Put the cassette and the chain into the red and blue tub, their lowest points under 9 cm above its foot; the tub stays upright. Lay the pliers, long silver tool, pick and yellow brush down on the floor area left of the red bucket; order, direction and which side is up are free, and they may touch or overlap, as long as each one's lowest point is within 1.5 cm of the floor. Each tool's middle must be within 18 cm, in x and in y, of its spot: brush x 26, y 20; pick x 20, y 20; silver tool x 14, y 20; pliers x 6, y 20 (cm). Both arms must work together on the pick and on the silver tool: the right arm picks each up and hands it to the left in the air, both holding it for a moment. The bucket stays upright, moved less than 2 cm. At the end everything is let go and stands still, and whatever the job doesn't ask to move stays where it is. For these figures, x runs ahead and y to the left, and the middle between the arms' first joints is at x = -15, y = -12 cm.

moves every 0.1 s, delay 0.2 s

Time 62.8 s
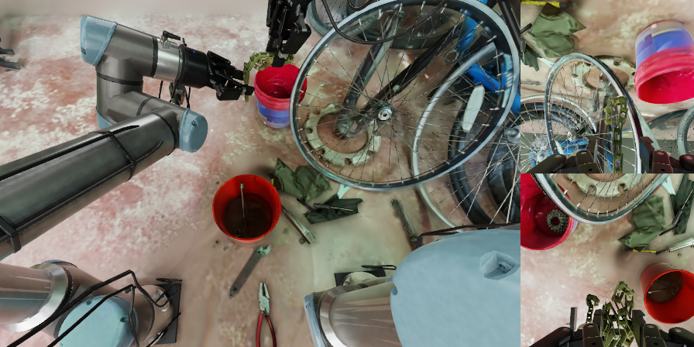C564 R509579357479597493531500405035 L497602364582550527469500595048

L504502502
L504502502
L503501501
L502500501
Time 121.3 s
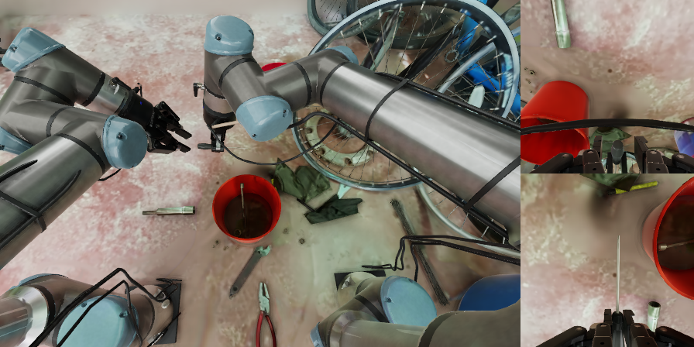C564 R473632335479598499505500400015 L458623334556583503495500600038

L503496500
L501498500
hold
hold
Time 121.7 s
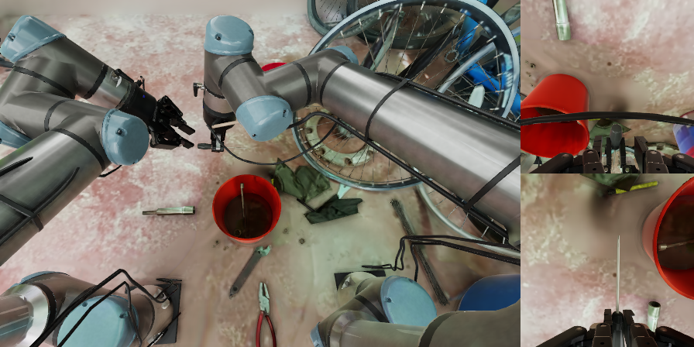C564 R473632335479598499505500400015 L459621334556583503495500600038

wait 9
L502502500
L503504500
L505509500
L507512500
L509515500500500501500
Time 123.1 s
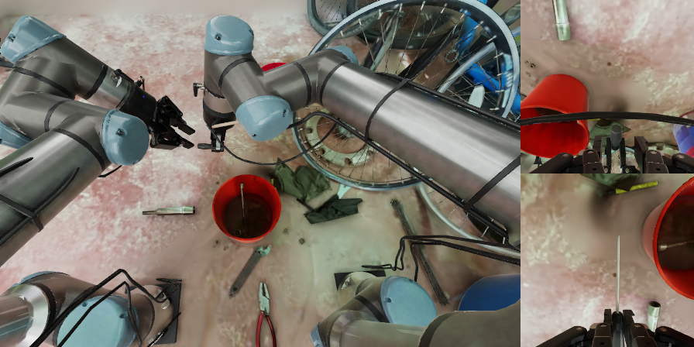C564 R473632335479598499505500400015 L459622334556583503495500600038

L510517500
L511518500
L511518501
L512518501
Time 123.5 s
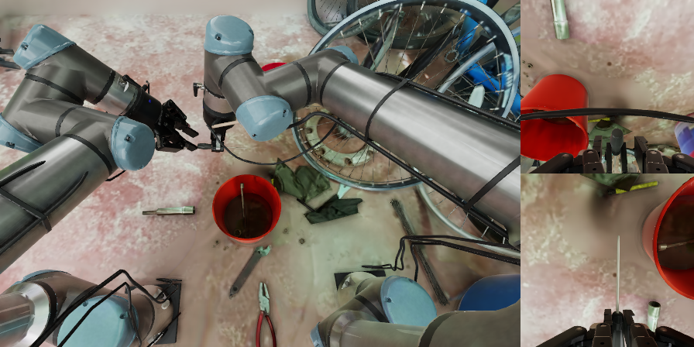C564 R473632335479598499505500400015 L462626334556583503495500600038

L512518501
L509513500
L508511500
L507509500
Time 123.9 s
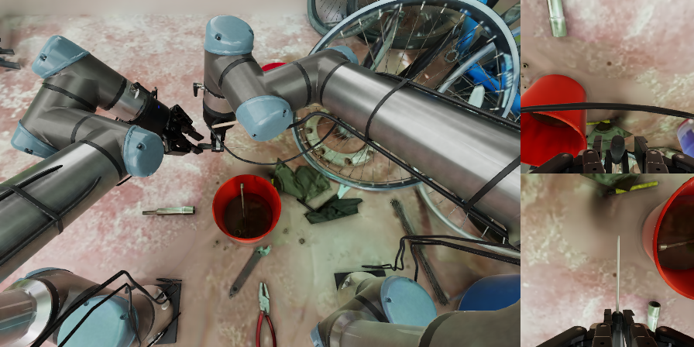C564 R473632335479598499505500400015 L464630334556583503495500600038

L505506500
L504504500
L502502500500500500462
L501501500500500500462
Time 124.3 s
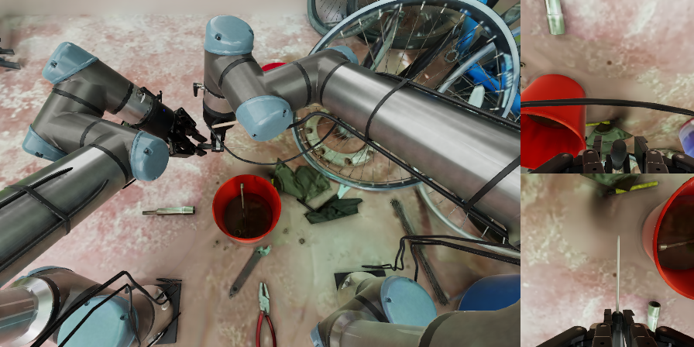C564 R473632335479598499505500400015 L466632334556583503495500600038

L501501500500500500462
hold
L501500500500500500476
L501500500500500500483
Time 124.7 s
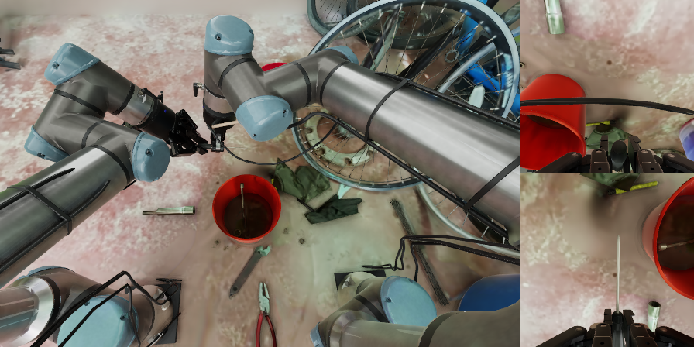C564 R473632335479598499505500400015 L466632334556583503495500600018

L500500500500500500483
L500500500500500500483
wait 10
R500499500500500500540
R500499500500500500540
R500499500500500500540
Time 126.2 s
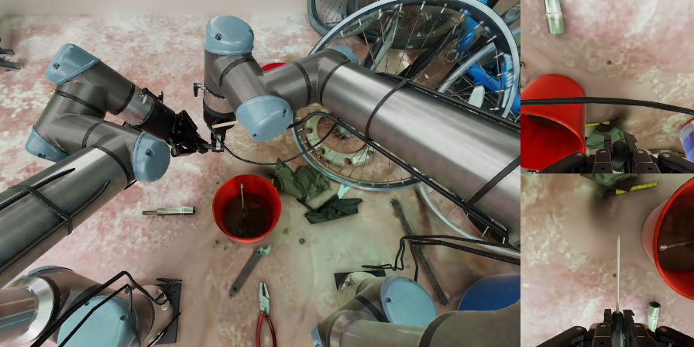C564 R473632335479598499505500400015 L466632334556583503495500600018

R500499500500500500540
R501497500500500500531
R502495500500500499516
R502492500
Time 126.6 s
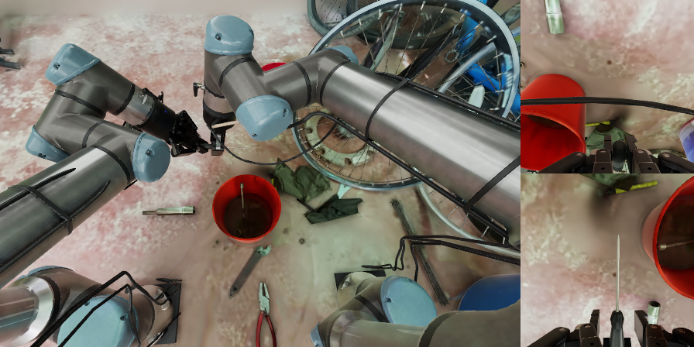C564 R473632335479598499505500400054 L466632334556583503495500600018

R503489500
R503488500
R503490500
R503490501
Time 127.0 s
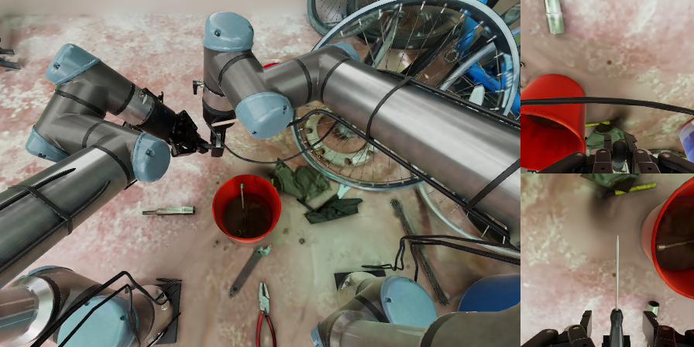C564 R473630335480598499505500400057 L466632334556583503495500600018

R503491501
R503491501
R503491501
R503492501
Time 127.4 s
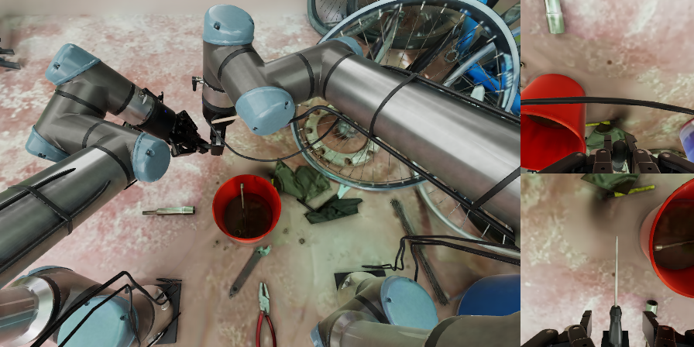C564 R473628335480598499505500400057 L466632334556583503495500600018

R502492501
R502493501
R502493501
R502494501
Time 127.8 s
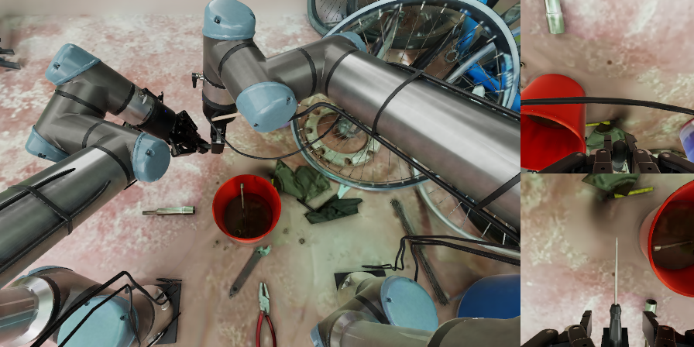C564 R474626335480598499505500400057 L466632334556583503495500600018

R502494501
R502495501
R502495500
R502495500
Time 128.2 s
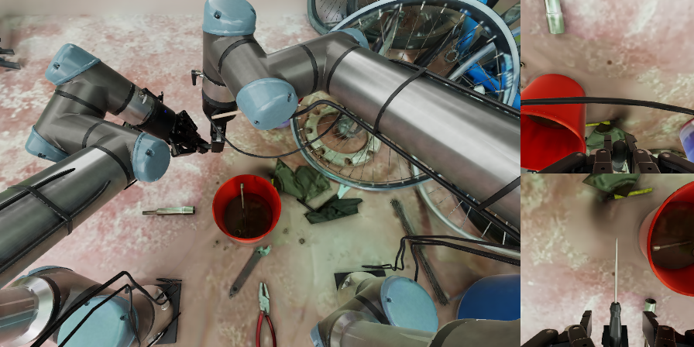C564 R474625335480598499505500400057 L466632334556583503495500600018

R502495500
R502495501
R502495501
R502495501
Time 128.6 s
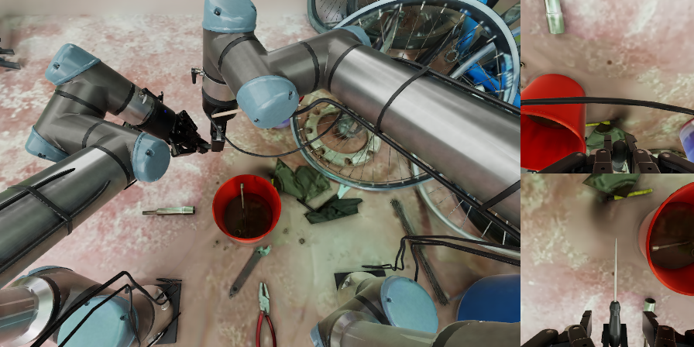C564 R474624335480598499505500400057 L466632334556583503495500600018

R502495501
R502495501
R502497501
R502498501
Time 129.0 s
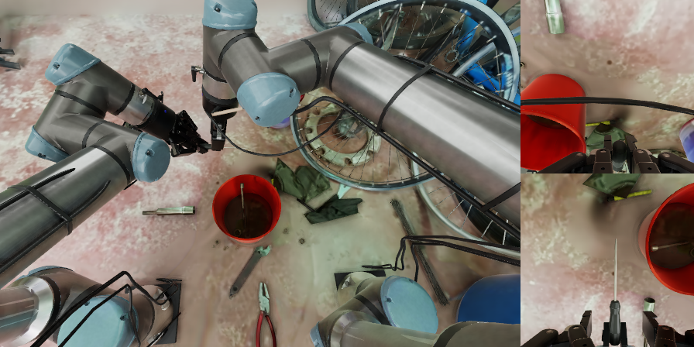C564 R474623335480598499505500400057 L466632334556583503495500600018

R501498500
R501499500
hold
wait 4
L496504501
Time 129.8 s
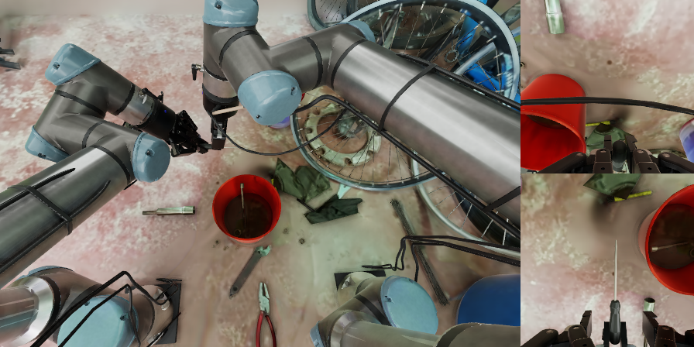C564 R475622335480598499505500400057 L466632334556583503495500600018

L484515503
L466531506499501500490
L446551506498501499490
L426568503497502498490
L411580496498501495490
L402586487498501493490
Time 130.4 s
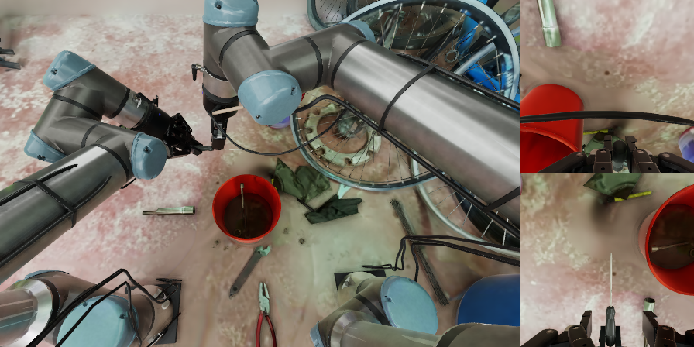C564 R475622335480598499505500400057 L457640336556583502495500600018

L423568486499501494490
L424566478500500493490
L429563472501499492490
L431561467502499491490
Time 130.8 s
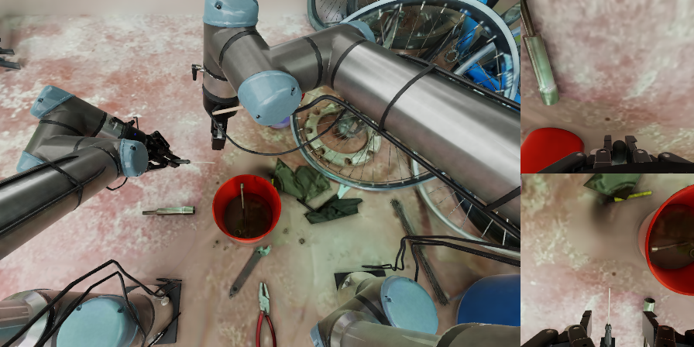C564 R475622335480598499505500400057 L436659334560580501496502600018

L439555466502498491490
L454542471502498492490
L470528479501499495490
L483516487501499497490
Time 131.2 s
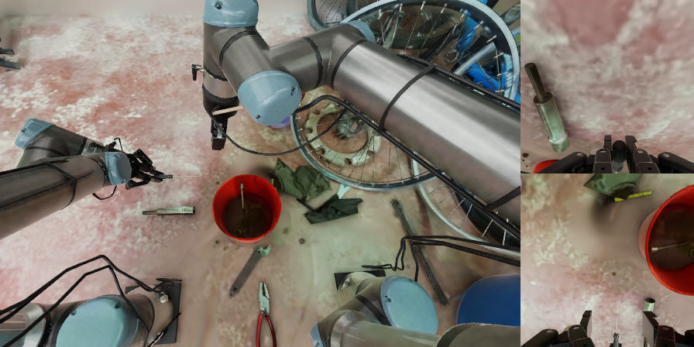C564 R475622335480598499505500400057 L420673327565576503495500600018

L492509493
L496505496
L499503497
L499502498
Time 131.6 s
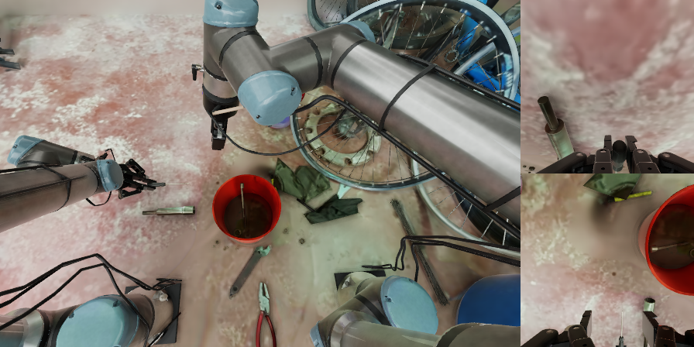C564 R475622335480598499505500400057 L416676324567574504495500600018

hold
hold
hold
hold
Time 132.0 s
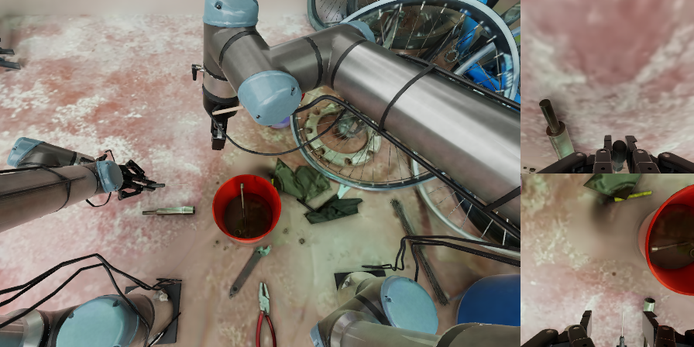C564 R475622335480598499505500400057 L415677323567574504494500600018

hold
L501502500
L501504500
L501509500
L500513500
L500516500
L500517500
L500515500
L500514500
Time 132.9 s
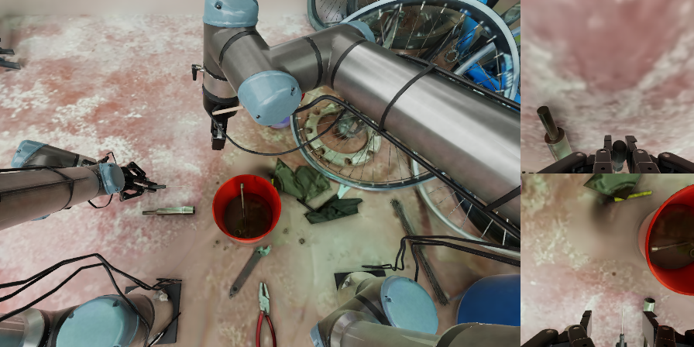C564 R475622335480598499505500400057 L415680323567574504494500600018

L500511501
L500509501
L500506501
L500504500
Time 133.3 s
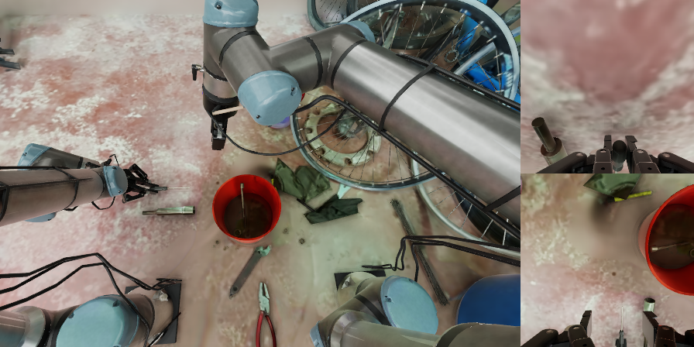C564 R475622335480598499505500400057 L415683323567574504494500600018

L500502500500500500519
L500501500500500500519
L500500500500500500519
L500500500500500500519
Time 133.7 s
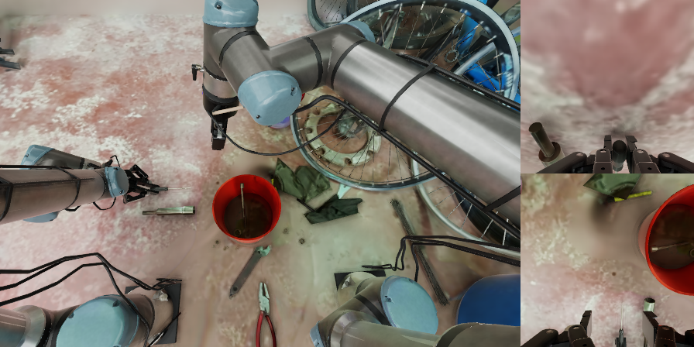C564 R475622335480598499505500400057 L415684323567574504494500600018

L501497501500500500513
L501494501
L501489501
L502485501
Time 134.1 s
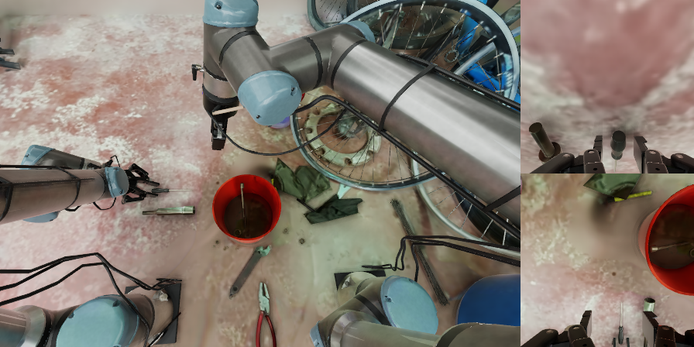C564 R475622335480598499505500400057 L415684323567574504494500600037

L502482501500500500488
L503480501500500500488
L504479501500500500488
L505479501
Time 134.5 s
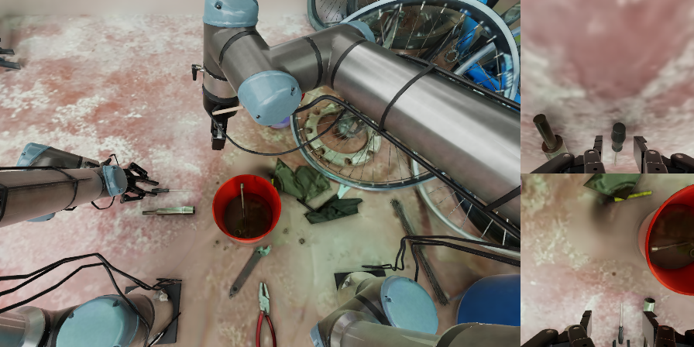C564 R475622335480598499505500400057 L416681323567574504494500600036

L506479502
L507479502
L507481502
L506483502
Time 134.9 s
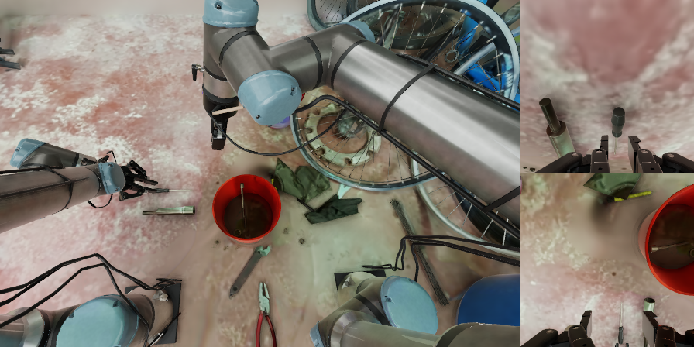C564 R475622335480598499505500400057 L417676323567574504494500600024

L505488501
L503492501
L502495501
L501497501
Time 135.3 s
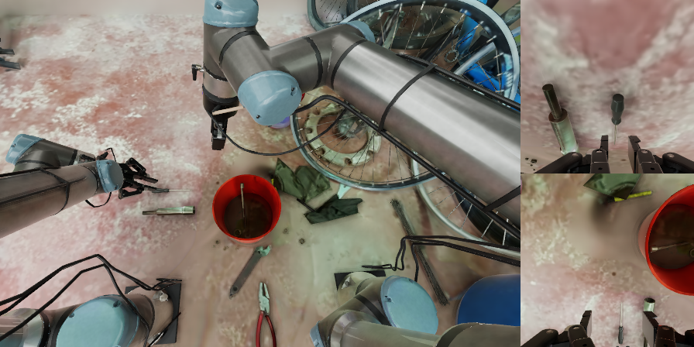C564 R475622335480598499505500400057 L418673323567574504494500600024

L501498501
L501498501
L500498501
hold
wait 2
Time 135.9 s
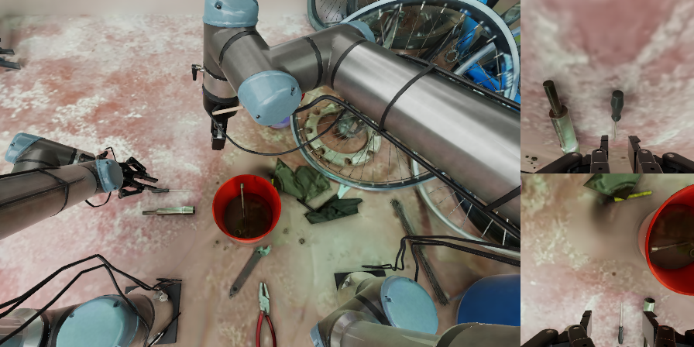C564 R475622335480598499505500400057 L419672324567574504494500600024

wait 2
R499502494500498500500
R495509477501492499500
R491520450502482498500
R488534418503470497500
R490547386505459495500
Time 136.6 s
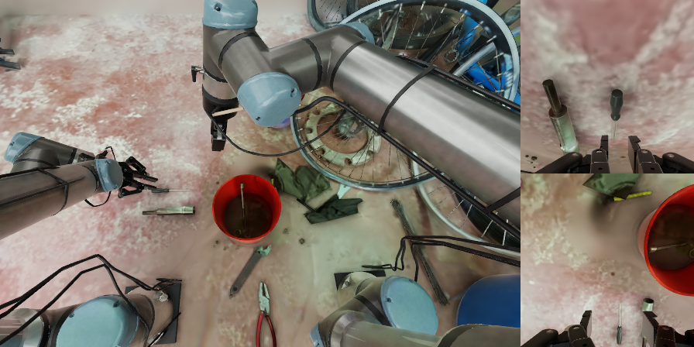C564 R474623332480598498509500400057 L419672324567574504494500600024

R493540403504465496500
R500549384505458495500
R512558368506451495500
R513548392505460496500
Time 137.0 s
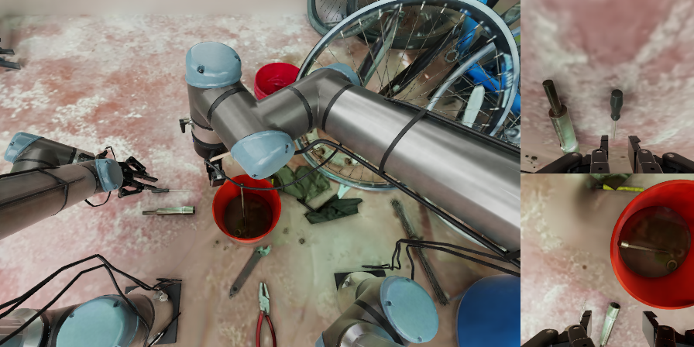C564 R471633308485599496538503408057 L418672324567574504494500600024

R526557376505452495500
R523542409504465496500
R537552394504457496500
R552559385505451495500
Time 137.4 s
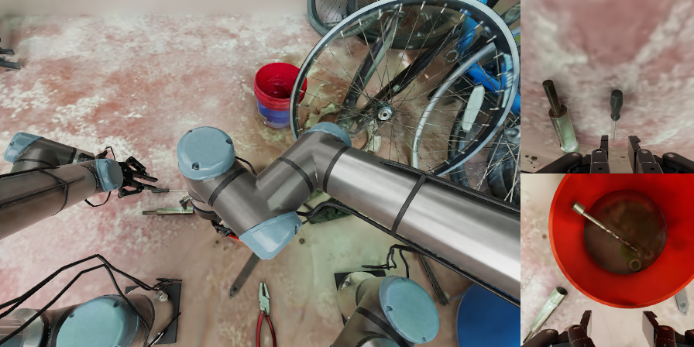C564 R475646279490599496569504428057 L418672324567574504494500600024

R545549407504459496500
R557555403505455496500
R565555408505455496500
R571556413504455496500
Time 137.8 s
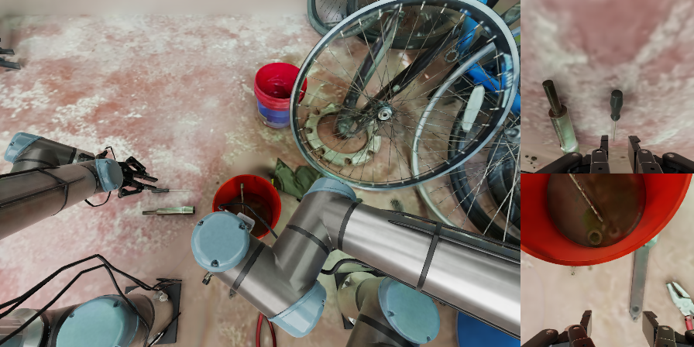C564 R486658255495600497590503457057 L418672324567574504494500600024

R569551425504459496500
R556540444503467497500
R539527464502478498500
R523516479501487499500
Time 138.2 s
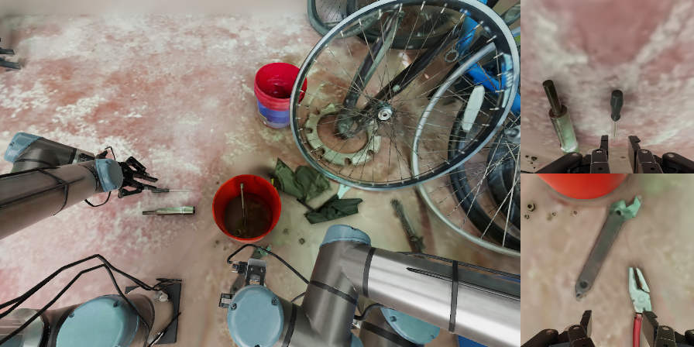C564 R502671235499600499600501492057 L418672324567574504494500600024

R512508489501493499500
R506504495501497500500
R503502498
R502501499
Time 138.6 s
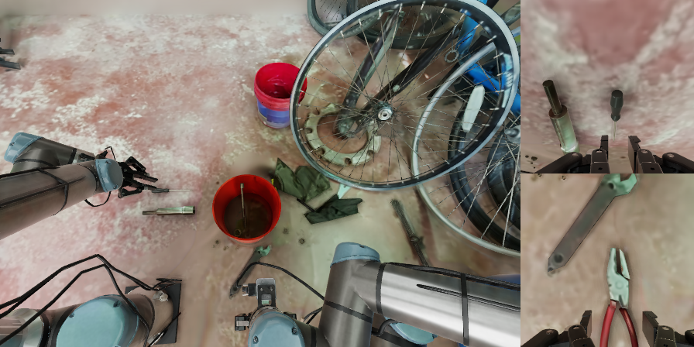C564 R507675230500600500600500502057 L418672324567574504494500600024

hold
hold
hold
hold
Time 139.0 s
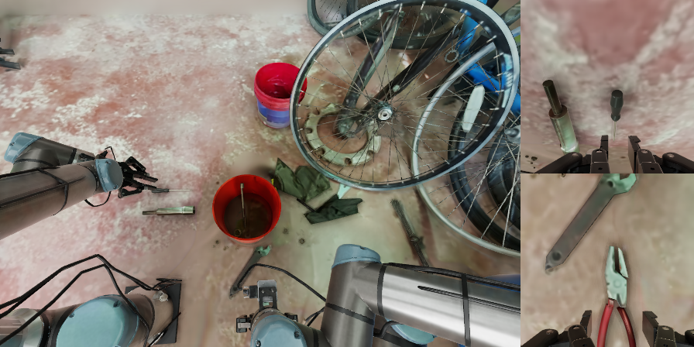C564 R508675230500600501600500503057 L418672324567574504494500600024

L504500502500502500500
L514501508501507501500
L529501517501515503500
L549502527502525504500
L571502534503535506500
L594503537503543507500
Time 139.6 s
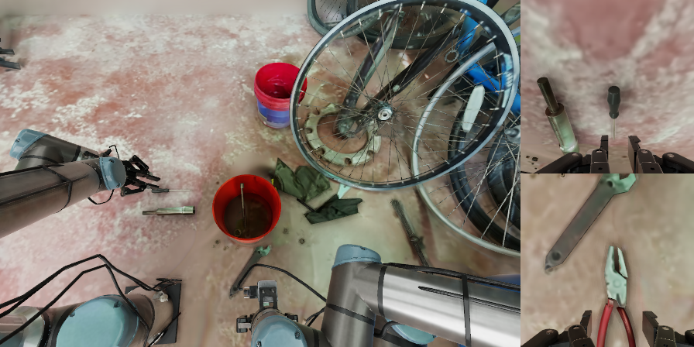C564 R508675230500600501600500503057 L423672326566575499502500600024

L616503535504551508500
L596502525503541506500
L610502518504545506500
L623501508505548506500
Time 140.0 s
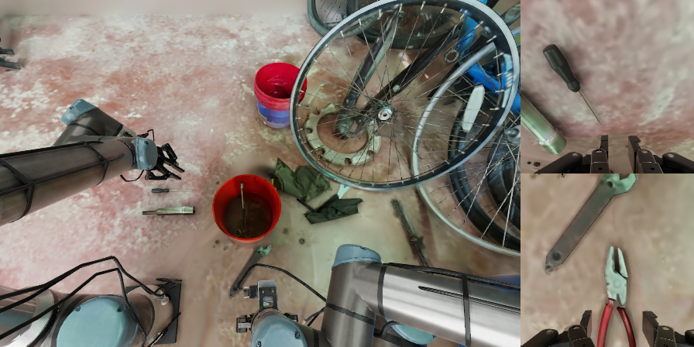C564 R508675230500600501600500503057 L445673335558579478537498593024

L600501504504539505500
L615501494504544505500
L623501483505547505500
L599500484504537503500
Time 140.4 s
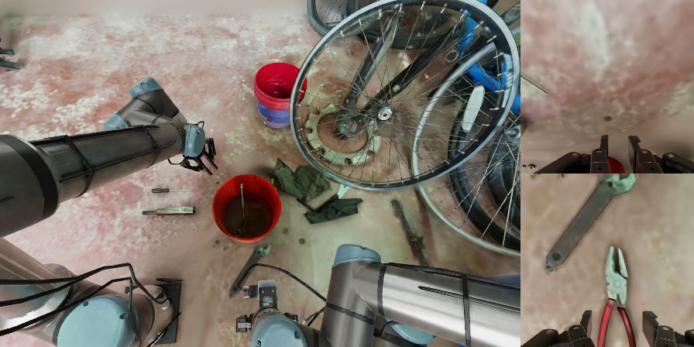C564 R508675230500600501600500503057 L471673337543582463567498574024

L606500474504540503500
L605500466504540503500
L604500460504540503500
L594500459503536503500
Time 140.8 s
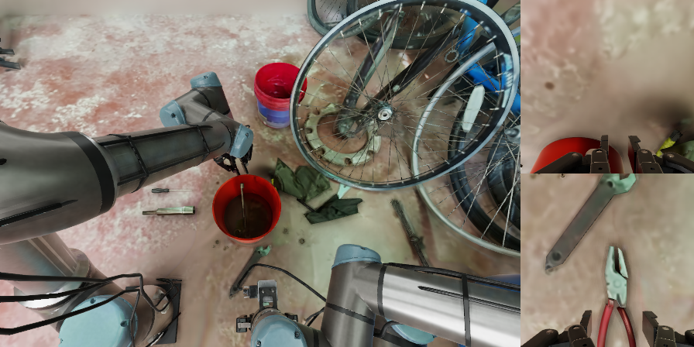C564 R508675230500600501600500503057 L496673333526585454588499547024

L573500465502528502500
L549500475502519501500
L529500485501511501500
L515500492501506500500
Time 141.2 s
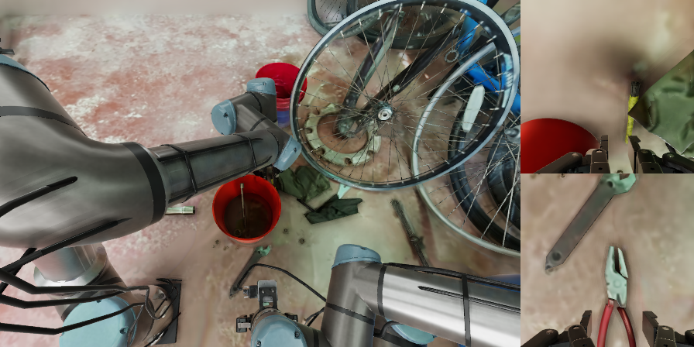C564 R508675230500600501600500503057 L518673324511586451598500521024

L508500497
L504500499
L502500500
hold
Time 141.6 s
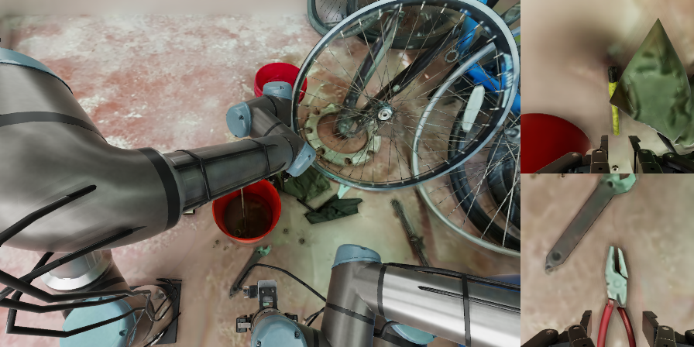C564 R508675230500600501600500503057 L521673322508587451599500516024

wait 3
L500502499
L500505497
L500509495
L500514492500501500500
L499517490
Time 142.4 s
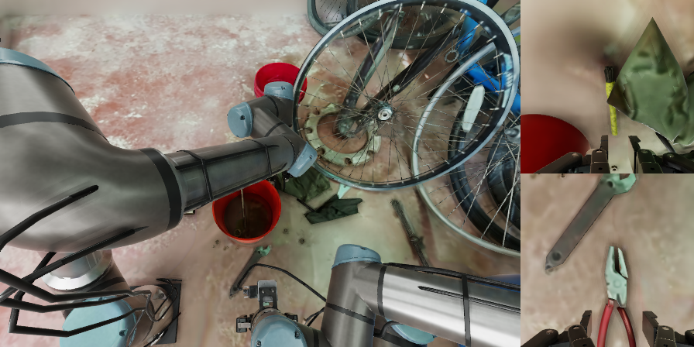C564 R508675230500600501600500503057 L522674322508587451599500515024

L500519489
L500520489
L500521489
L500519489
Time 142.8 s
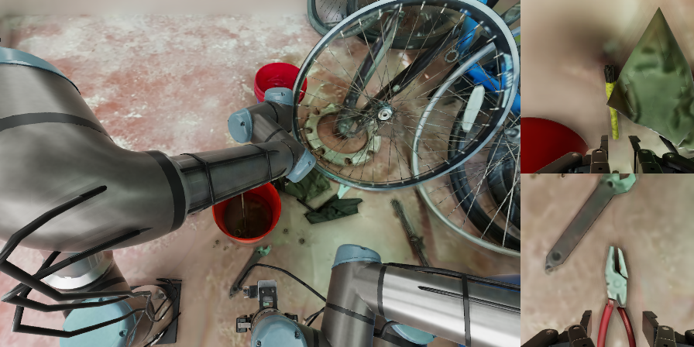C564 R508675230500600501600500503057 L522678320508587451599499515024

L500518490
L500515491
L500513492
L500511493
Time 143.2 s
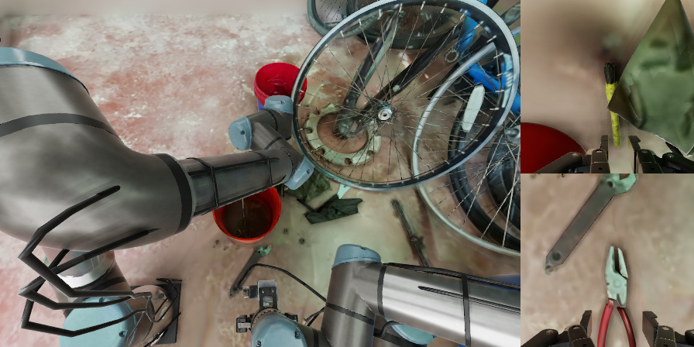C564 R508675230500600501600500503057 L522682317508587451599499514024

L500509494
L500506496
L500504497
L500502498
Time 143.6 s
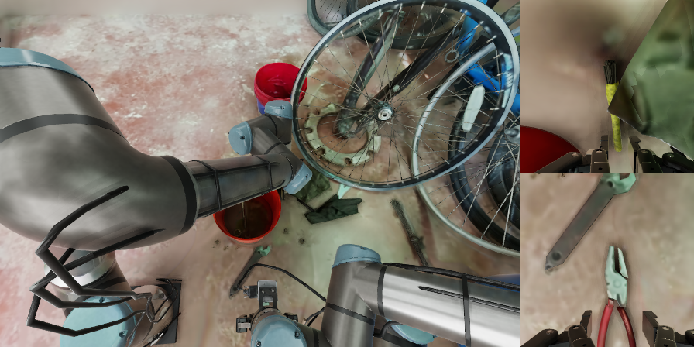C564 R508675230500600501600500503057 L522685316508587451599499514024

L499501498
L499501498499500500476
L499500499499500500476
L500500499499500500476
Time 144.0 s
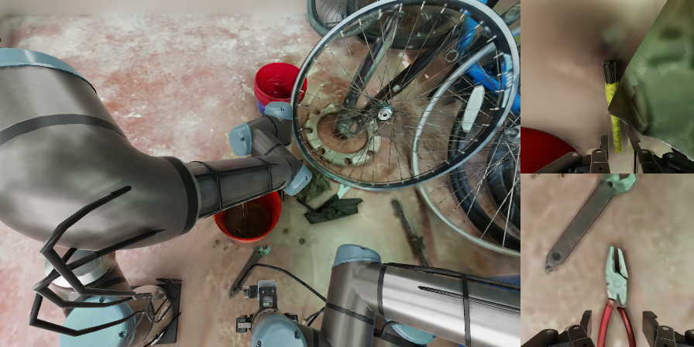C564 R508675230500600501600500503057 L522685316508587451599500514024

hold
L500500500500500500490
L500499501500500500490
L498499502500500500490
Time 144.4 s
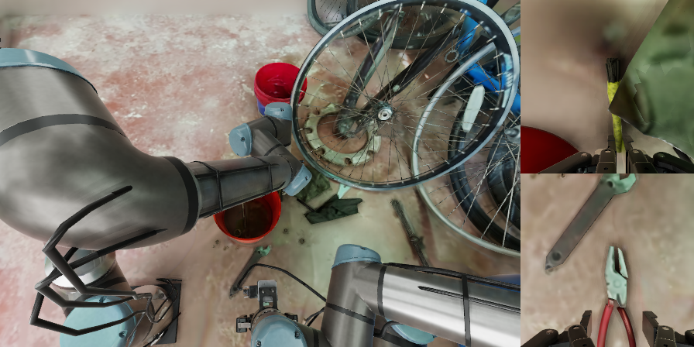C564 R508675230500600501600500503057 L522685315508586450599500514010

L496498504
L492496506
L488495508
L486491510
L485487511
